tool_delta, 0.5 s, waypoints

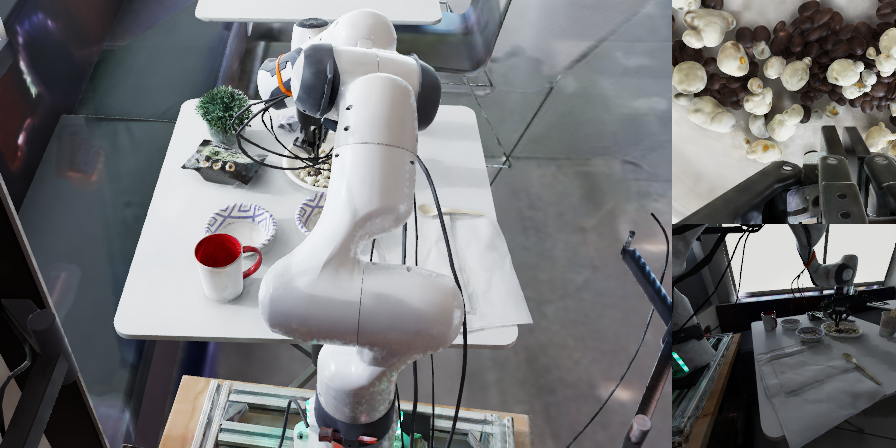R -38 1040 1282, 0 100 -1, -52 -1 -85, 7. Camera 1063, 1 70 71, 100 -1 0

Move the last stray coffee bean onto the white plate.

R497496502501500501493
